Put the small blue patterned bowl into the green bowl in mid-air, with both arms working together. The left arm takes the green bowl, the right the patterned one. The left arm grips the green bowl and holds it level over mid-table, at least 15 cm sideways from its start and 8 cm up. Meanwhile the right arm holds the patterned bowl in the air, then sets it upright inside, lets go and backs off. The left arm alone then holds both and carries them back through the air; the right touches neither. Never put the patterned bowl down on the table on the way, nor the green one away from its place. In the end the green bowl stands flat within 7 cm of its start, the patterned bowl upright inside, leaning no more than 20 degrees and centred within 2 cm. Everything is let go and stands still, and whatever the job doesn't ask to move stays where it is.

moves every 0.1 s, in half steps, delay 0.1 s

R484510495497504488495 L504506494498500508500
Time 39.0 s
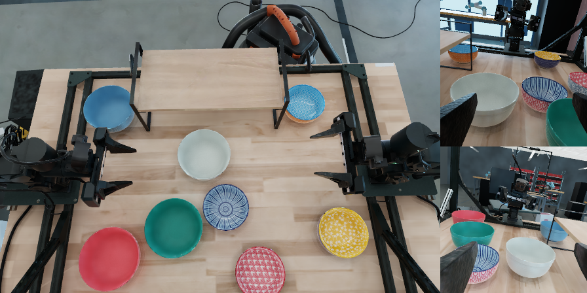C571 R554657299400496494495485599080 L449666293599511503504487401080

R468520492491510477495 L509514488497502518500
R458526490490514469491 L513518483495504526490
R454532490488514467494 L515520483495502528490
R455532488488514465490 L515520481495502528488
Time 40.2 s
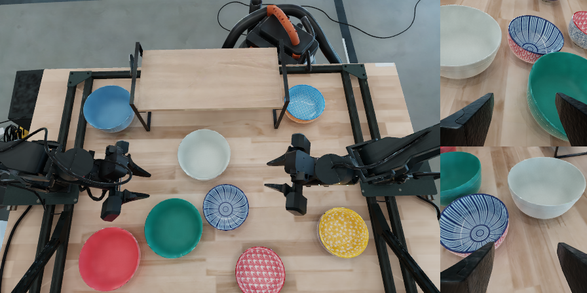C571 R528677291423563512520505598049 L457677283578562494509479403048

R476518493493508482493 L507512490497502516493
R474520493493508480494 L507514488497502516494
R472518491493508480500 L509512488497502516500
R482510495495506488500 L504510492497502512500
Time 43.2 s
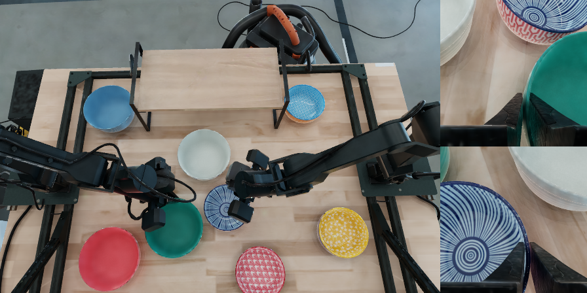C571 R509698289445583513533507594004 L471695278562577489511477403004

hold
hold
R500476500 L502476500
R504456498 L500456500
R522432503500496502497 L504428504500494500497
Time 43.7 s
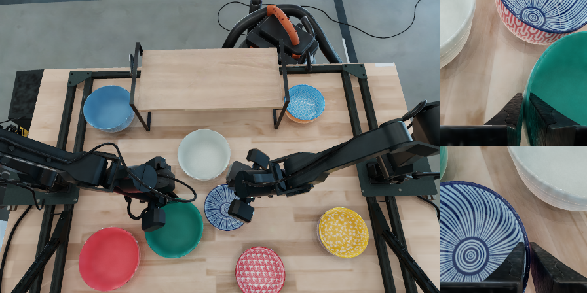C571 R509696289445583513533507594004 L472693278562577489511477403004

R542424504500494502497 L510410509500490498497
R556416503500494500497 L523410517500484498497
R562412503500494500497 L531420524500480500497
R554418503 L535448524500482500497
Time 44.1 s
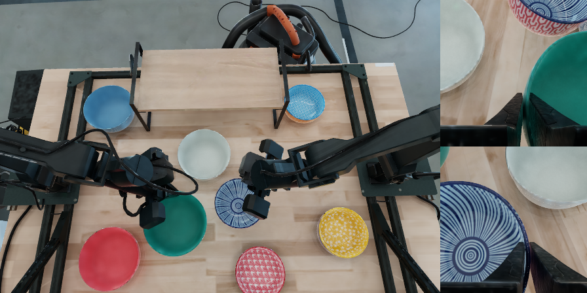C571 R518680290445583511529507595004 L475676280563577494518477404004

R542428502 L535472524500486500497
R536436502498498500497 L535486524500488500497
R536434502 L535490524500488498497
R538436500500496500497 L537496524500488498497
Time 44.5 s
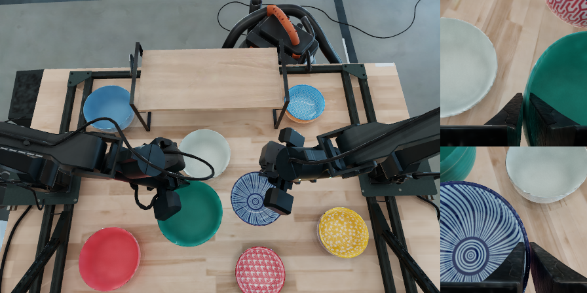C571 R527664290444583509527508596004 L483670285564577501529477407004

R538436502 L537500522500488500497
R538436504 L541498524500486500497
R536432502500498502497 L543498528500486500497
R532444502 L537500524500490500497
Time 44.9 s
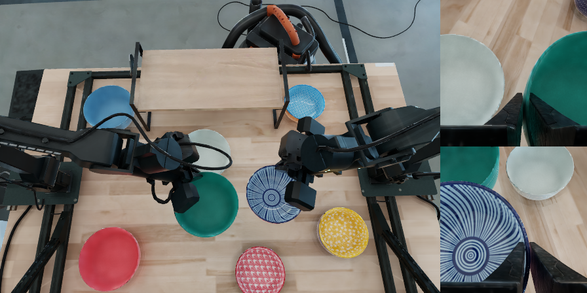C571 R534653290444583508525507596004 L490670289564577506537477410004

R526454501 L539496524500488500497
R522464503500498500497 L543490526500488498497
R514472501 L533490522500490498497
R508484500 L525488515500492500497
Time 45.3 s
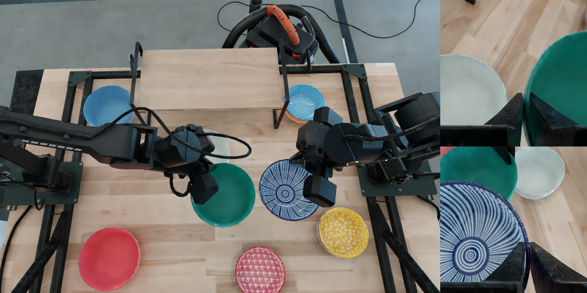C571 R539644291444582508524507597004 L498669295563577511544477413004

R504492500 L521486513500494500497
R502494500 L521484511500494500497
R502494500 L516488509
R502496500 L512490509500496500497
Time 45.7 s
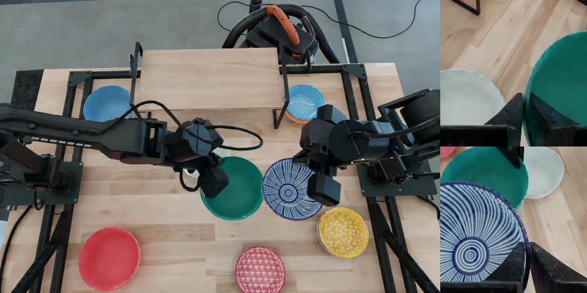C571 R540643291444582507524508597004 L502667297563577514547477415004

R500496500 L508494506
L508496504
L508496504500496500497
L508494502
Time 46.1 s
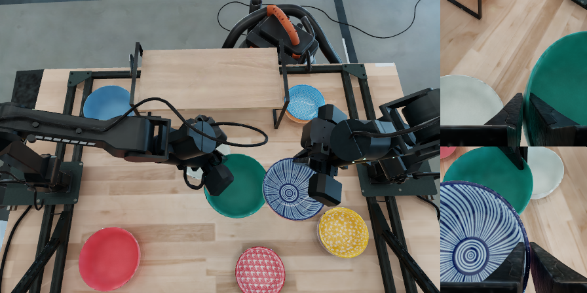C571 R540643291444582507524508597004 L504666298563577515549477416004

L506494504
L508494504
L506496502
hold
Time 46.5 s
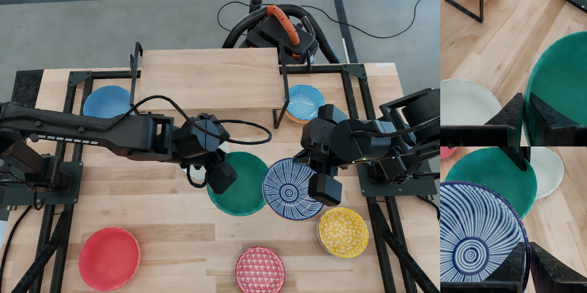C571 R540643291444582507524508597004 L505664299562577516550477417004

hold
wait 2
R485500509504504494497
R471500516507508486497
R457504524511514479497
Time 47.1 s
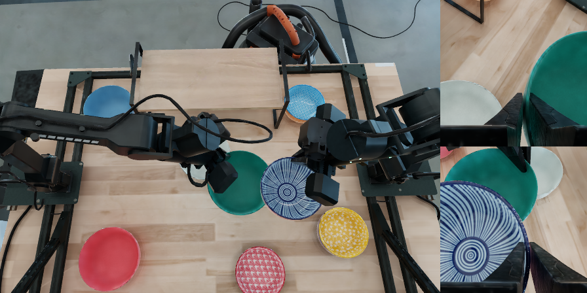C571 R538642292446584509526506596004 L505664299562577516550477417004

R450506529513516475497
R445514525511516477497
R441524519511516481497
R448536505510516493497
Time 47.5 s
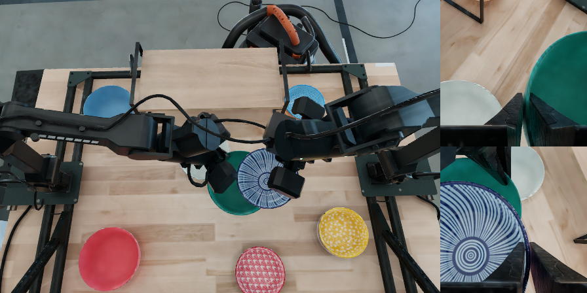C571 R528644297461590521536493593004 L505664299562577516550477417004

R458542496512518505497
R472548495511514515497
R482550497513508519497
R490546499511504517497
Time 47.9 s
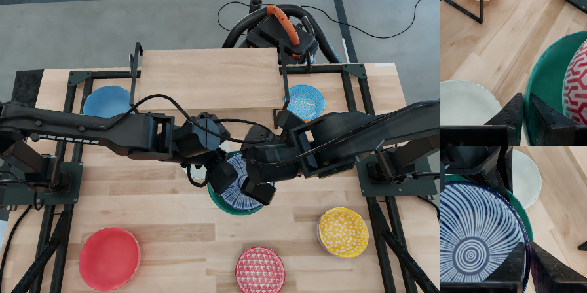C571 R520655297459585533546487588004 L505664299562577516550477417004

R494542502509502515497
R496532500503500510497
R498522502502500506497
R500510502502500504514
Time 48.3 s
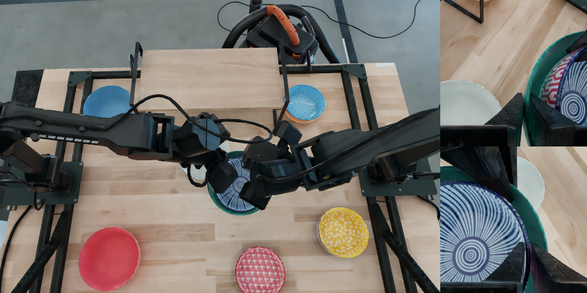C571 R519661297454580537548487587004 L505664299562577516550477417004

R502504500502500502507
R502500500500500500505
hold
hold
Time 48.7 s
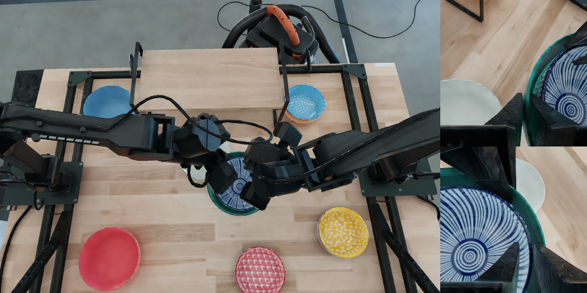C571 R519661296452579537548488587012 L505665299562577516550477416004

hold
R506488496
R510474493
R519460489
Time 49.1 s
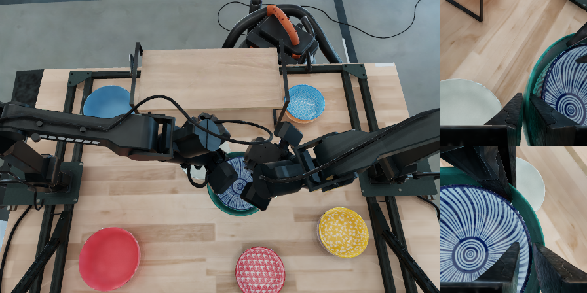C571 R520659296452580537547487587012 L505665299562577516550477416004

R527452487500500502500
R538450492499502510515
R548456497499502514515
R552464501499500516522
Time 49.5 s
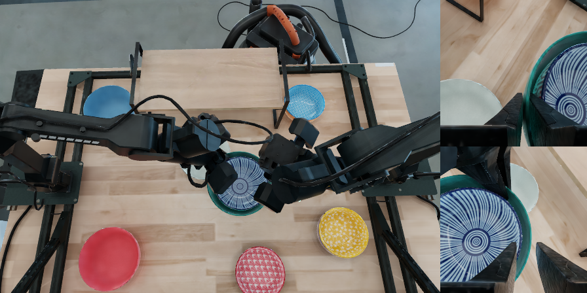C571 R525650294449577537548490587020 L505665299562577516550477416004

R550466503499500516514
R550468503499500516519
R550466501501500518513
R550468503501500516519
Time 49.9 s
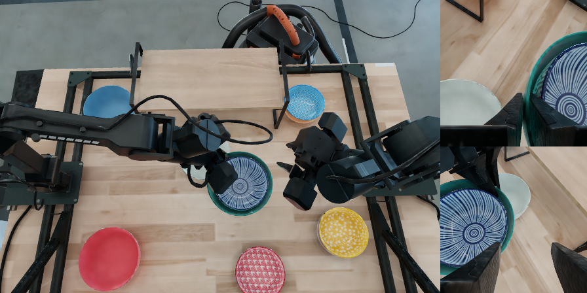C571 R536643294440571537549496587045 L505665299562577516550477416004

R548470501499500516513
R528482501500500508507
R510494501
hold
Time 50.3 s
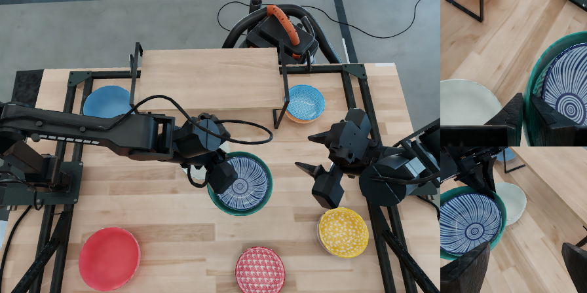C571 R543638294434565537549500587060 L505665299562577516550477416004

hold
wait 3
L484508491500502500497
L469514482500506500497
L455524474500510502497
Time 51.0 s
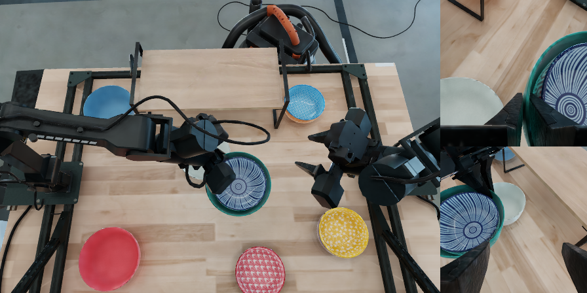C571 R543638295434566537549500587060 L503665298562577516549477416004

L450528469500514504497
L446530467502516504497
L444532465502516502497
L446532465502516502497
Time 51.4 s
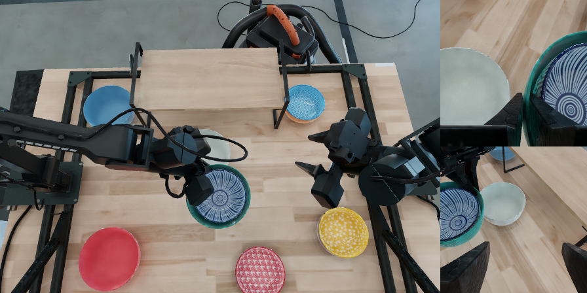C571 R543638295434566537549500587060 L493670292562578510541479412004

L446536467502518504497
L448538467500520504497
L450542465500520504497
L452546465502522504497
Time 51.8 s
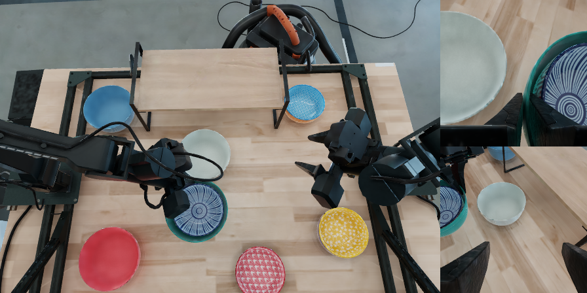C571 R543638294434566537549500587060 L482677286561579503530480407004

L456548468502524504497
L461552472502522504497
L465554474502520502497
L479552483500512502497
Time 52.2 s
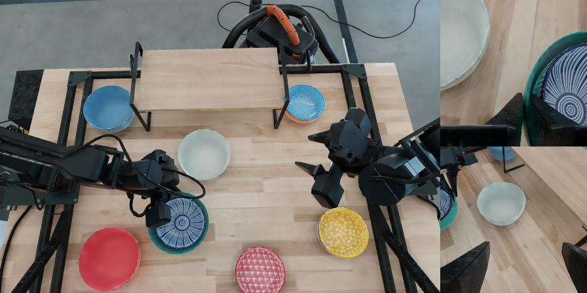C571 R543638294434566537549500587060 L473688279559580494515481403004

L490548493
L496534498
L498522500
L498512500500502500514
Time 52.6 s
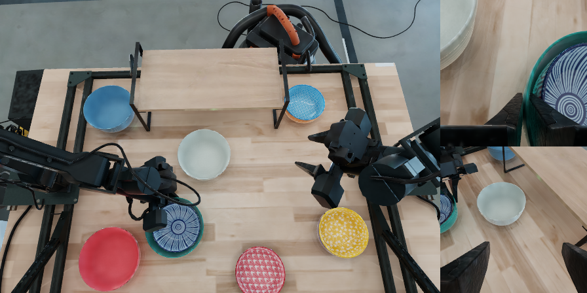C571 R543638294434566537549500587060 L471694278559581492512481403004

L498508500500500500508
L498504500500500502505
L496504500
hold
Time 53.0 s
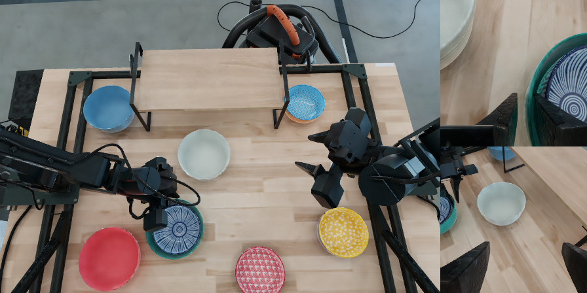C571 R543638294434566537549500587060 L472694278559580491512481403012

L498504500
L492488502
L488468503
L481448509500500500510
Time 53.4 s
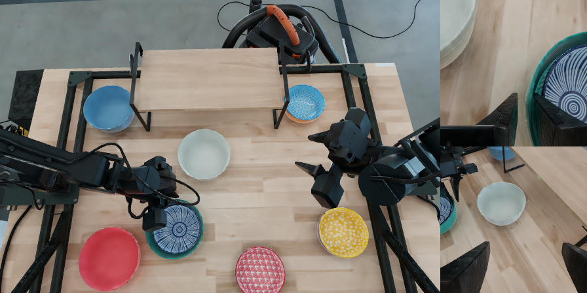C571 R543638294434566537549500587060 L471693278559580491512481403011

L475436509502500500510
L468418508500500500536
L460408508500500500531
L464416506500500500539
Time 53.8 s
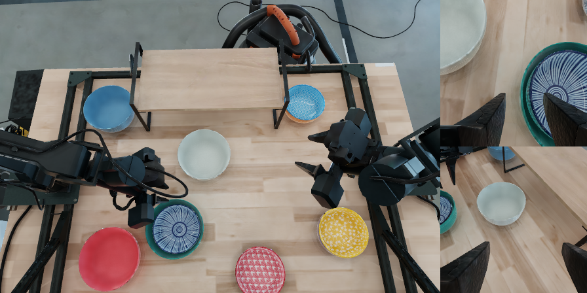C571 R543638294434566537549500587060 L466679280559580491512481403039

L468428504500500500523
L482460503500500500513
L494486502
hold
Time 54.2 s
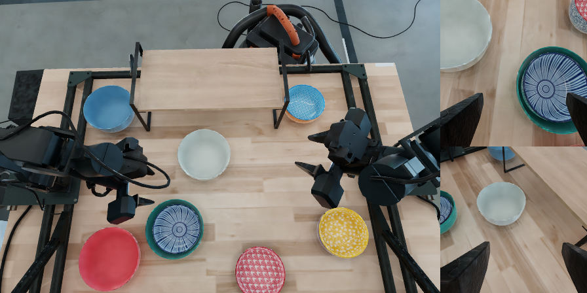C571 R543638294434566537549500587060 L461667280559580491512481403070

hold
hold
hold
hold
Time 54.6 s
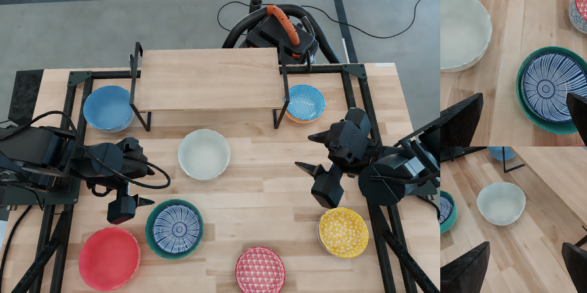C571 R543638294434566537549500587060 L461667280559580491512481403070

hold
hold
hold
hold
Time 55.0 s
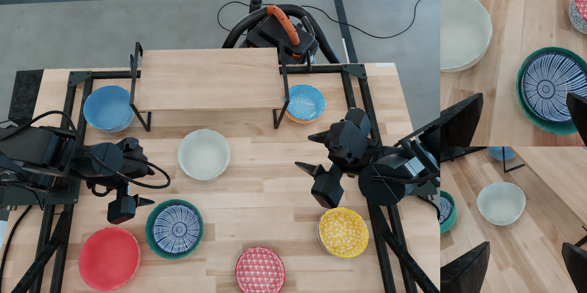C571 R543638294434566537549500587060 L461667280559580491512481403070

hold
hold
hold
hold
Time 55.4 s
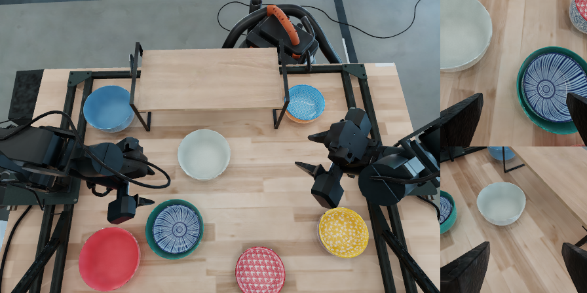C571 R543638294434566537549500587060 L461667280559580491512481403070

done
